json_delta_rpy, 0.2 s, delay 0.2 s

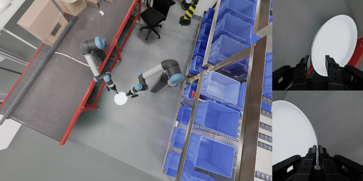R 511 11 240, 35 48 -80, -46 -65 -60, 4. L 491 174 301, 39 -40 -83, 58 -60 56, 30. Camera 607 346 1514, -18 -7 -98, -38 93 0

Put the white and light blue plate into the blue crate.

{"right": {"grip": 0.00}, "left": {"position": {"x": 0.0, "y": -0.3, "z": -0.6}, "rotation": {"roll": 0.2, "pitch": -0.1, "yaw": 0.0}}}
